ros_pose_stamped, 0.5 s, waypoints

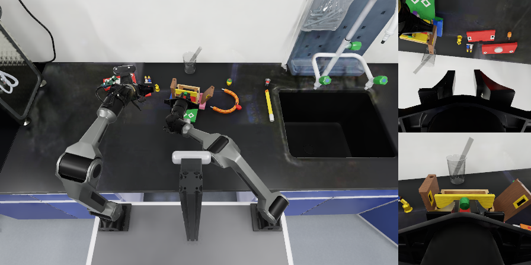R 544 30 103, 93 -18 -33, -19 -98 0, 16. L 440 217 268, 68 -2 -74, -6 99 -8, 29. Camera -199 -12 1038, 50 -2 -87, -1 -100 2
right_pose: {position: {x: 0.5442, y: 0.0305, z: 0.1030}, orientation: {x: 0.812, y: -0.079, z: 0.576, w: 0.055}}
right_gripper: {position: 0.0162}
left_pose: {position: {x: 0.4401, y: 0.2167, z: 0.2682}, orientation: {x: -0.045, y: 0.930, z: -0.027, w: 0.363}}
left_gripper: {position: 0.0294}

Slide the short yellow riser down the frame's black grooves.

right_pose: {position: {x: 0.5442, y: 0.0305, z: 0.0950}, orientation: {x: 0.817, y: -0.073, z: 0.570, w: 0.055}}
right_gripper: {position: 0.0000}
left_pose: {position: {x: 0.4395, y: 0.2173, z: 0.2674}, orientation: {x: -0.044, y: 0.931, z: -0.026, w: 0.362}}
left_gripper: {position: 0.0300}
